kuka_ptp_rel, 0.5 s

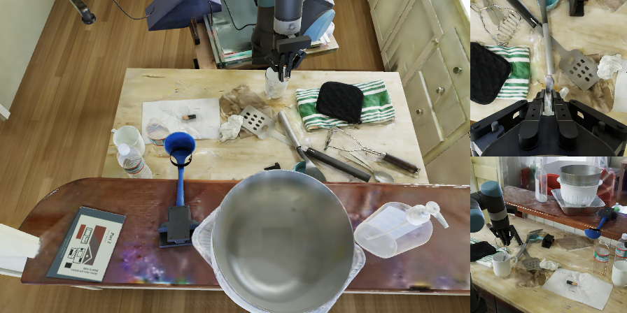R joints -212 -131 150 -120 -79 -44, 297 25 151, 25 7 -97, 22 -98 -1, 11. Camera 989 -115 935, -45 -1 -89, -2 100 0

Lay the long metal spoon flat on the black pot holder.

PTP_REL {A1 0.09, A2 -0.13, A3 0.08, A4 -0.20, A5 -0.12, A6 -0.07}
GRIP(0.3)
